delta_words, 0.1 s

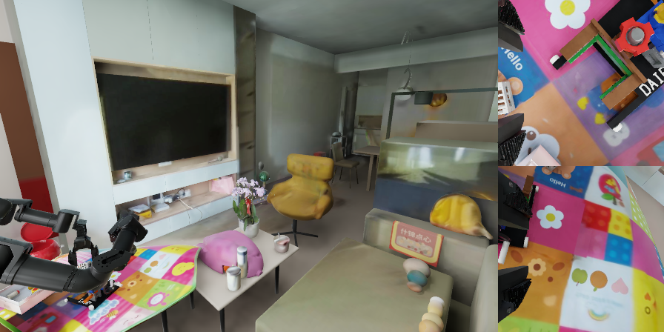R -687 782 1136, -20 86 47, 95 29 -12, 46. L -985 912 1198, 0 99 -11, -85 -6 -52, 72. Camera 1021, 0 24 97, 100 0 0

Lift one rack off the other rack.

R open 1 L left 23 down 14 away 15 tipaway 5 ccw 3 tipleft 3
